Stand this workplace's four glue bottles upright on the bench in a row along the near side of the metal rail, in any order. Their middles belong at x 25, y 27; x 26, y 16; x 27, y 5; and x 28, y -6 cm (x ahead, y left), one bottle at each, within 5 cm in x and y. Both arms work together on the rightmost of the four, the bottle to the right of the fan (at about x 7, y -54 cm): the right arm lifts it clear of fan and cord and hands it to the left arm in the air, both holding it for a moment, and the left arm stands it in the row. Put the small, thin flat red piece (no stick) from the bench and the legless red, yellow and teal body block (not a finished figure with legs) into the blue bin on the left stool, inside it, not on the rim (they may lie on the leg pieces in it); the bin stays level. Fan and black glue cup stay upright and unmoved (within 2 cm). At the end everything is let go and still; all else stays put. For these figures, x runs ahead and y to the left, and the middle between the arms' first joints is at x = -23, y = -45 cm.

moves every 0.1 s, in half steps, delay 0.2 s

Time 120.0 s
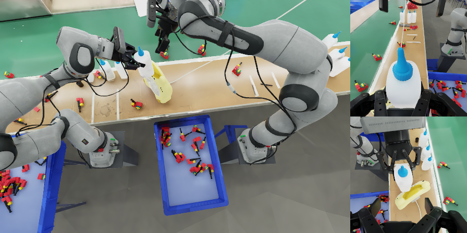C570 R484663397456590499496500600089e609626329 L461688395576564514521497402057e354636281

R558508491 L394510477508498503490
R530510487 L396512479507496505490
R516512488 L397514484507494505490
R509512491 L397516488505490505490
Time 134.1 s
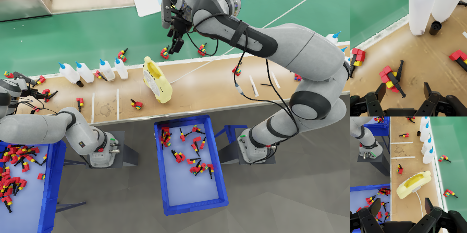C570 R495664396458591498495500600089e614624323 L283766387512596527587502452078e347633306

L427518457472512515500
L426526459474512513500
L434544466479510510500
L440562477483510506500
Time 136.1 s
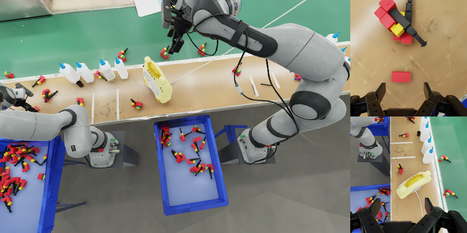C570 R495664396458591498495500600089e614624323 L261785369499600497583499444078e331644310

L495526524506502499500
L495526524506502499500
L495524522506502499500
L496518516
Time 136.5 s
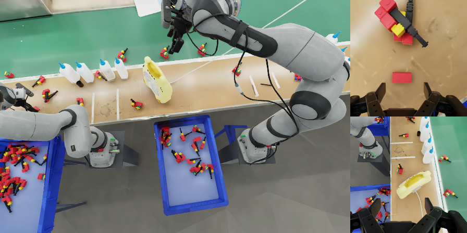C570 R495664396458591498495500600089e614624323 L261786370499600498582500443078e330645310

L497510510
L496502502
L498496498
L498492496
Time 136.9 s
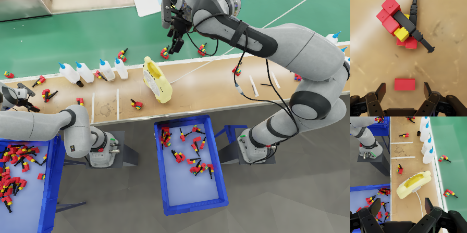C570 R495664396458591498495500600089e614624323 L260789373500600500582500443078e327648311

L502492496
L502494496
L502494496
L502494496
L502494496
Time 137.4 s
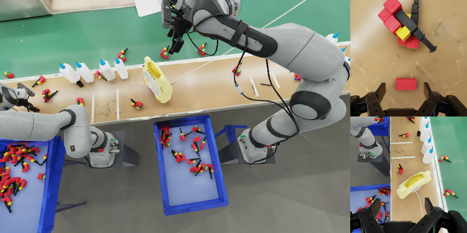C570 R495664396458591498495500600089e614624323 L260789373500600500582500443078e327648311

L502494496
L502494496
L504494497
L504496497
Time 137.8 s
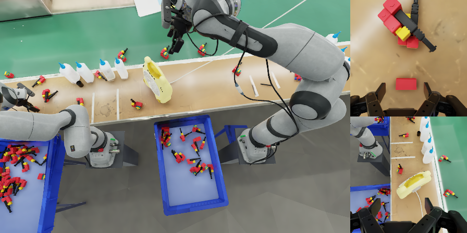C570 R495664396458591498495500600089e614624323 L260789373500600500582501443078e327648311

L506498497
L508500497
L508500499
L506500499
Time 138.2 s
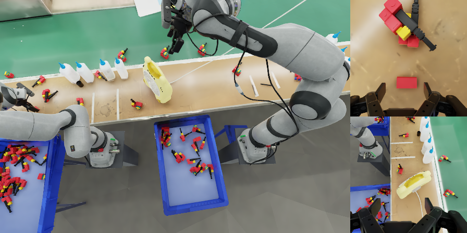C570 R495664396458591498495500600089e614624323 L260788372499600500582501443078e328647311

hold
hold
hold
hold
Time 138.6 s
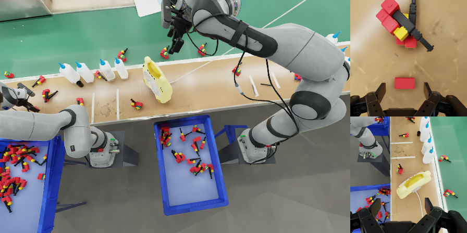C570 R495664396458591498495500600089e614624323 L260788372499600500582500442078e328647311

L500506500500500498485
L500512498500500498485
L502512498500500498485
L500518498
L500520500
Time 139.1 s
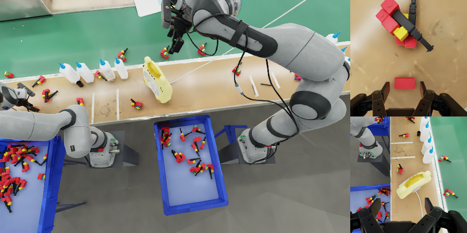C570 R495664396458591498495500600089e614624323 L261789372500600500582500442063e328647311

L498520500
L496518502
L494516503
L494516503
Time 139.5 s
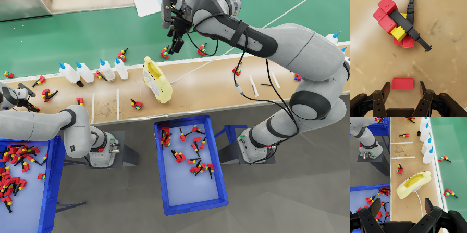C570 R495664396458591498495500600089e614624323 L261789371500600499582500442063e328647311

L494516503
L494516503
L493516505
L493514507
L493510507
L491504507
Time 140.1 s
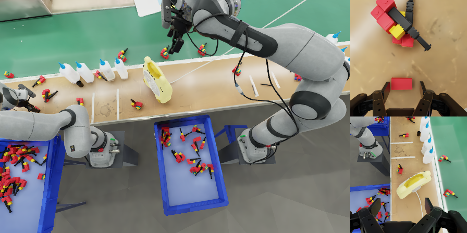C570 R495664396458591498495500600089e614624323 L261791371501600499582499443063e327648311

L491500505
L494498503
L498498500
L500498498
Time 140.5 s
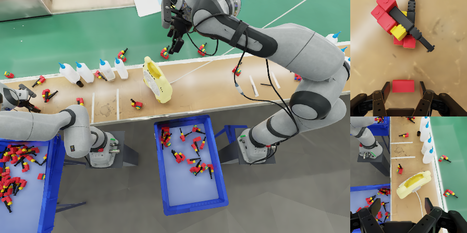C570 R495664396458591498495500600089e614624323 L260791372500600500582500442063e326649311

hold
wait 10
L502498498500500500460
L502498498500500500460
L502498498500500500460
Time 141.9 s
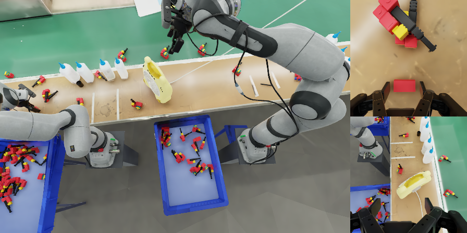C570 R495664396458591498495500600089e614624323 L260791372500600500582500442062e326649311

L502498498500500500460
L502498498500500500460
L502498498500500500460
L502498498500500500460
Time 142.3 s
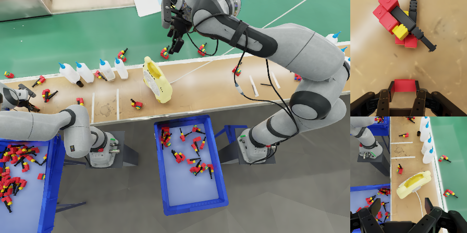C570 R495664396458591498495500600089e614624323 L260791372500600500582500442043e326649311

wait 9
L505470493500488500490
L508442487500476500490
L510416469500464500490
L514400453502454500490
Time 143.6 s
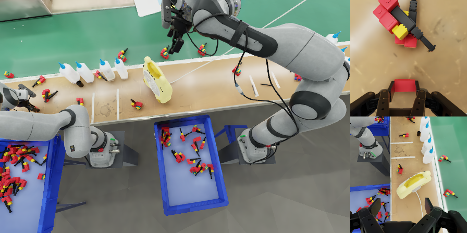C570 R495664396458591498495500600089e614624323 L260790371500600500584500446043e329647310

L512416433502452500490
L510438417500452498490
L507466412502454498490
L502486416504458497490e530480471
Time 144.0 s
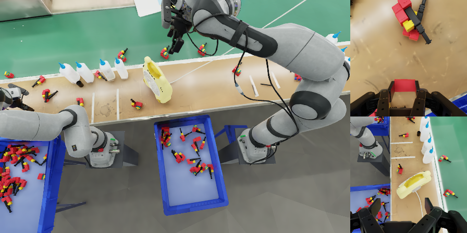C570 R495664396458591498495500600089e614624323 L260777362498600498594501466043e337639308

L498498419506460497490e518490468
L495502425506460497490
L490502428508460499490
L488500430508462501490
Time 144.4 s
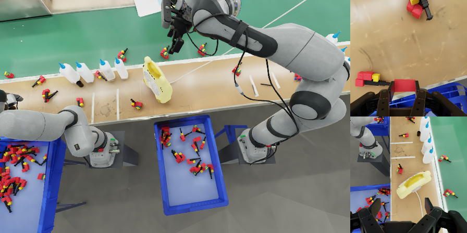C570 R495664396458591498495500600089e614624323 L260776346500600497599500486043e342636305

L486498430508462501490
L485496426506462503490
L483496423506462503490
L483496423506462503490
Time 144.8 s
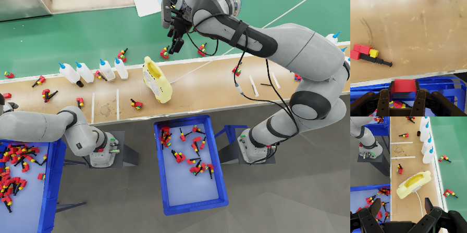C570 R495664396458591498495500600089e614624323 L259777333501600497600499504043e344635301

L483498423508460503490
L481498423507460505490e508500471
L481498423507460505490e506502468
L481500423507462505490
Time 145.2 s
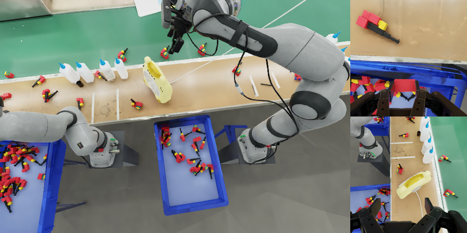C570 R495664396458591498495500600089e614624323 L258777319502600497597499523043e345635298

L479500425505462505490
L477502427505464505490
L473502426505462505490
L469502424505462505490
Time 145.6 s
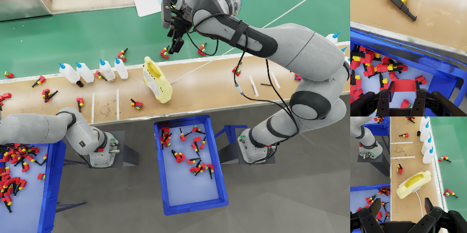C570 R495664396458591498495500600089e614624323 L258777305502600497591500541043e347635294

L467502422507462505490e491518457
L465506421507462505490e490522450
L467518422510460503490
L469530424508460503490
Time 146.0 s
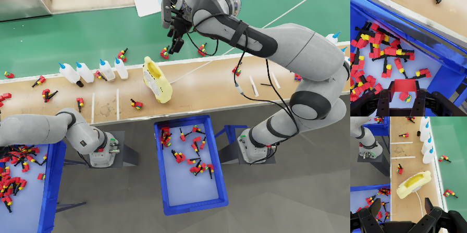C570 R495664396458591498495500600089e614624323 L257776291501600496582502557043e348635291

L470548430508458503490
L472560432508458503490
L473572438506460503490e461558425
L475582441506460503490e461564421
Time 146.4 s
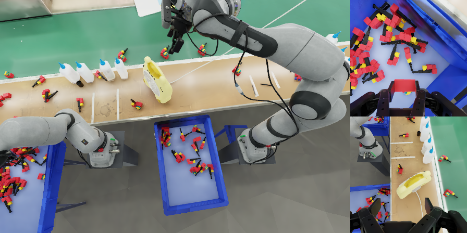C570 R495664396458591498495500600089e614624323 L258779278501600497568501574043e347637285

L478590449505462505490
L477596455507462507490
L481600457507464507490
L485600458505464505490e464576427
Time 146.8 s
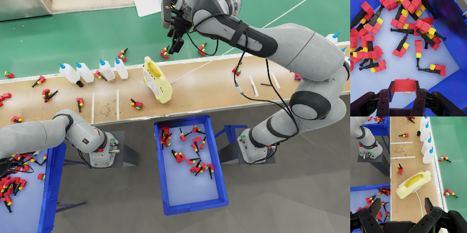C570 R495664396458591498495500600089e614624323 L260789269502600498551501586043e344643278

L485600460503466504490e466580427
L482602464503468504490
L479600471505474507490
L477594477505480505490
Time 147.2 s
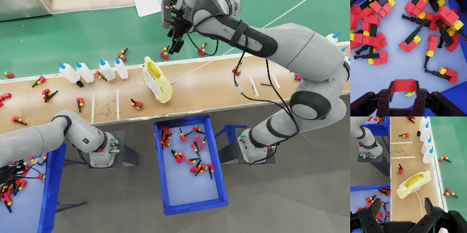C570 R495664396458591498495500600089e614624323 L262801263502600498535501594043e341650270

L476584483503486504490e477580441
L473562489502492504490e486568446
L470554494502494504490
L474548497503496504490
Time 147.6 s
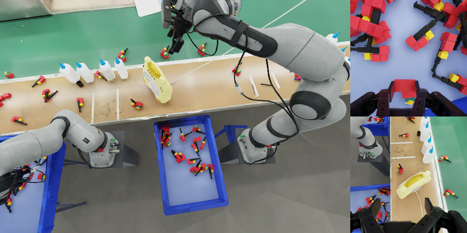C570 R495664396458591498495500600089e614624323 L263811260502600498527501596043e339657264

L476546495
L478542497e499556458
L478542497e501556456
L478542497504496502490
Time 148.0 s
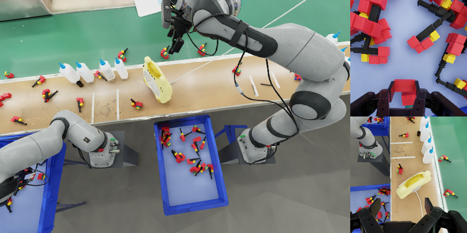C570 R495664396458591498495500600089e614624323 L263815260501600498526502597043e338662260

L480542498506496503490
L480540498506496501490
L480534502e500546470
L480528502e499542472
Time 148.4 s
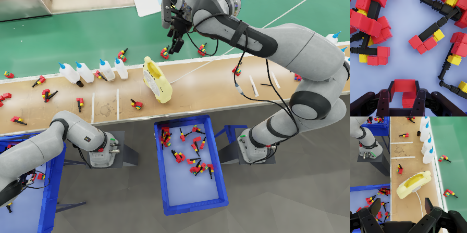C570 R495664396458591498495500600089e614624323 L262818259501600498525501597043e339665257

L480522502
L482520502
L484520500
L484520502
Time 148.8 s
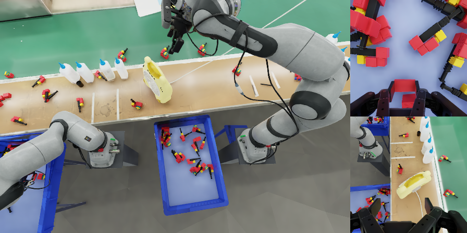C570 R495664396458591498495500600089e614624323 L262819259501600499524501597043e339667256

L486518502
L490516503
L494510501
hold
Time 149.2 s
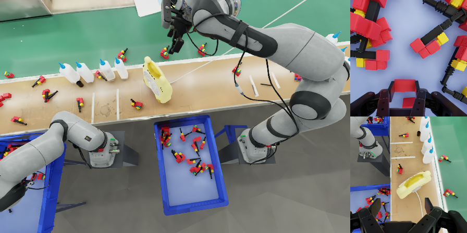C570 R495664396458591498495500600089e614624323 L260822259501600500524500597043e339670254

hold
L502492500
L504492500
L504494498
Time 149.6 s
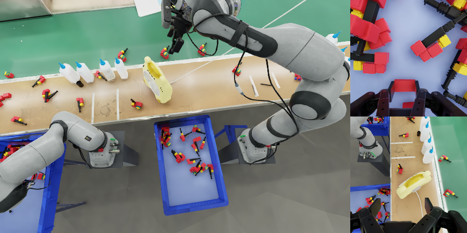C570 R495664396458591498495500600089e614624323 L259822260500600501523499597043e339671253

L506494499
L506494499
L504494498
L504494498
L504494498
L506494499
L506496501
L506498501
L506500501
L504500500
hold
